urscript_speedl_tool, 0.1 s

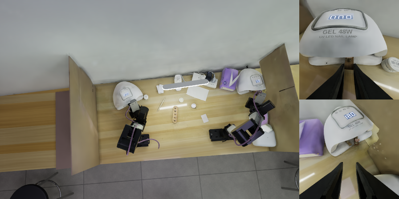R 719 1338 310, 24 71 67, 94 1 -35, 30. L -119 1386 282, -38 55 74, 89 1 45, 20. Camera 1423, 0 97 23, 100 0 0

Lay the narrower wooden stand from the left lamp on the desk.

speedl(in_tool([0.000, 0.000, 0.000, 0.00, 0.00, 0.00]), a=5) # right
rq_move(173) # right
speedl(in_tool([-0.042, 0.037, -0.126, -0.13, 0.06, -0.05]), a=5) # left
rq_move(236) # left
